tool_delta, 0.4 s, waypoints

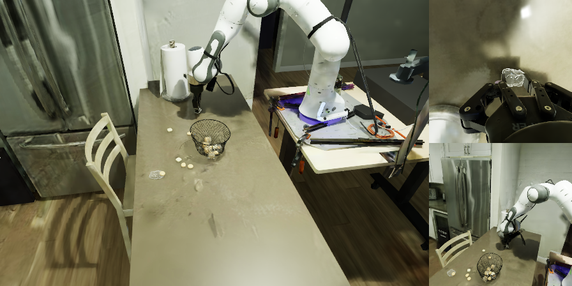R -97 804 1317, 0 100 0, -14 0 -99, 39. Camera 823, 0 62 78, 100 0 0

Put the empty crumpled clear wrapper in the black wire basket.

R548630383500501493461
